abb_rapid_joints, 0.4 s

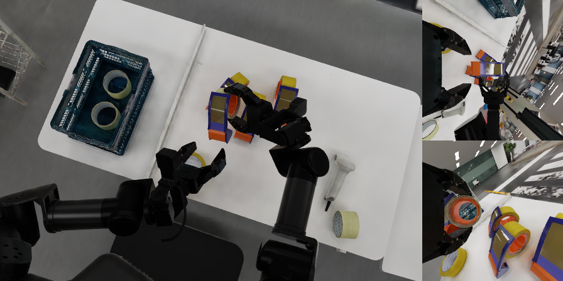R joints -36 -10 9 -54 -133 49 -59, 565 -39 181, 27 76 -58, -64 -31 -70, 85. L joints -18 30 -66 -119 66 -2 63, 417 -31 199, 81 -24 -53, 0 -91 41, 85. Camera 235 -78 1293, 18 4 -98, 30 -96 1
T_ROB_R: MoveAbsJ [-36.0,-9.7,8.6,-53.6,-133.1,49.1,-59.0], vmax, fine, tool0;
T_ROB_R: g_MoveTo 84.7;
T_ROB_L: MoveAbsJ [-17.8,30.5,-65.7,-119.3,65.6,-2.2,63.2], vmax, fine, tool0;
T_ROB_L: g_MoveTo 85.2;

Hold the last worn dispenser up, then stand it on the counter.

T_ROB_R: MoveAbsJ [-36.2,-9.6,8.7,-53.4,-132.9,49.2,-58.8], vmax, fine, tool0;
T_ROB_R: g_MoveTo 43.7;
T_ROB_L: MoveAbsJ [-18.4,30.0,-65.4,-117.3,66.1,-2.4,61.1], vmax, fine, tool0;
T_ROB_L: g_MoveTo 85.9;
